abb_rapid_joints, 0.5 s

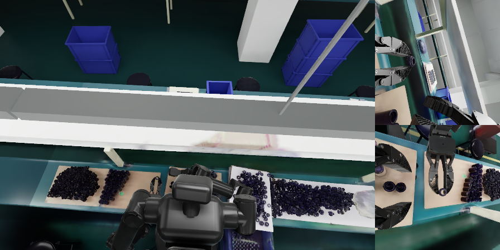R joints -27 -19 68 -121 1 70 36, 250 133 170, 0 58 -82, 100 -1 -1, 69. L joints 33 23 -20 -76 -13 -48 41, 260 242 150, 100 2 -2, 1 -97 -26, 22. Camera -102 19 1545, 51 2 -86, 6 -100 1
T_ROB_R: MoveAbsJ [-26.7,-19.3,68.4,-120.8,0.6,69.8,35.9], vmax, fine, tool0;
T_ROB_R: g_MoveTo 68.8;
T_ROB_L: MoveAbsJ [33.3,22.6,-19.7,-75.6,-13.1,-48.5,40.5], vmax, fine, tool0;
T_ROB_L: g_MoveTo 22.0;

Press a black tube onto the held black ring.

T_ROB_R: MoveAbsJ [-25.5,-19.8,69.0,-117.6,1.0,65.6,34.8], vmax, fine, tool0;
T_ROB_R: g_MoveTo 69.5;
T_ROB_L: g_MoveTo 16.8;
